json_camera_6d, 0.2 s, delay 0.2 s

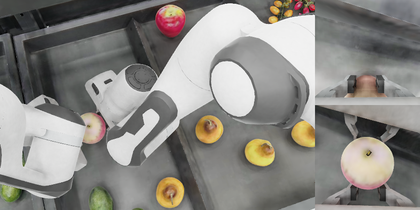R -146 39 968, -40 34 85, -54 -84 9, 34. L -226 85 942, 27 20 94, -50 -81 31, 34. Camera 955, 0 -40 -92
{"right": {"position": [-0.146, 0.039, 0.968], "rotation": [-0.745, 0.420, -0.519, -0.535, -0.840, 0.089], "gripper": 0.034}, "left": {"position": [-0.226, 0.085, 0.942], "rotation": [-0.822, 0.555, 0.124, -0.498, -0.808, 0.315], "gripper": 0.034}}

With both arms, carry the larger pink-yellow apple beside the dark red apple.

{"right": {"position": [-0.142, 0.016, 0.880], "rotation": [-0.748, 0.393, -0.534, -0.524, -0.844, 0.114], "gripper": 0.036}, "left": {"position": [-0.207, 0.047, 0.861], "rotation": [-0.825, 0.551, 0.126, -0.486, -0.805, 0.341], "gripper": 0.036}}
